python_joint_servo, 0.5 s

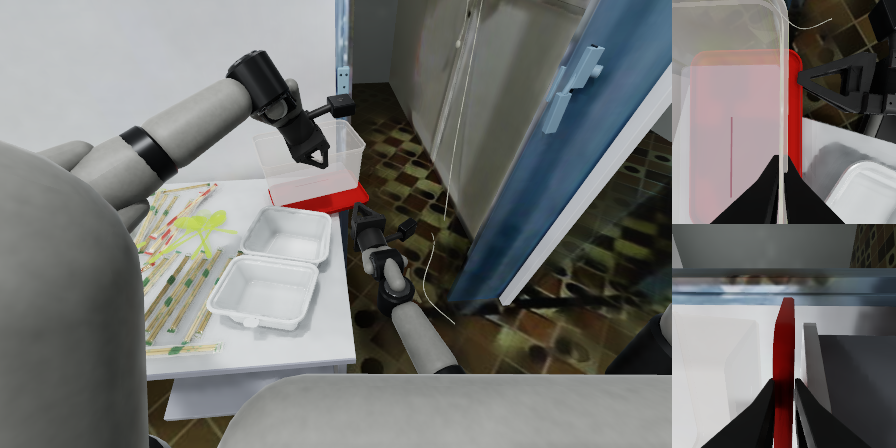R joints 17 -1 -23 -99 79 -6 -7, 596 11 18, 97 23 4, 4 2 -100, 12. L joints -47 38 -36 -106 4 58 -61, 586 91 152, 23 -41 -88, -94 -35 -8, 2. Torso joints 689. Base. Camera 64 58 510, 70 1 -72, 1 -100 -1
right.servo_j([0.299, -0.025, -0.399, -1.720, 1.384, -0.110, -0.114])
right.gripper.move(0.012)
left.servo_j([-0.817, 0.667, -0.634, -1.856, 0.078, 1.015, -1.071])
left.gripper.move(0.002)
torso.move(0.689)
base.move(0.000, 0.000, 0.000)

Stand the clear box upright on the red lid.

right.servo_j([0.299, -0.049, -0.410, -1.677, 1.372, -0.123, -0.141])
right.gripper.move(0.000)
left.gripper.move(0.000)
